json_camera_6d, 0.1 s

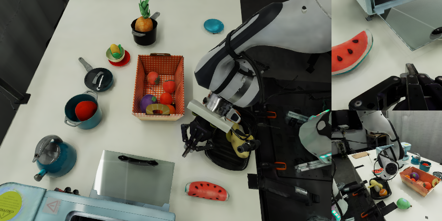R 67 143 708, -50 84 21, -79 -54 30, 0. Camera 748, 2 -46 -89
{"arm": {"position": [0.067, 0.143, 0.708], "rotation": [-0.361, 0.012, -0.932, -0.785, -0.544, 0.297], "gripper": 0.000}}

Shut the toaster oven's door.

{"arm": {"position": [0.048, 0.165, 0.726], "rotation": [-0.384, 0.013, -0.923, -0.739, -0.604, 0.299], "gripper": 0.000}}
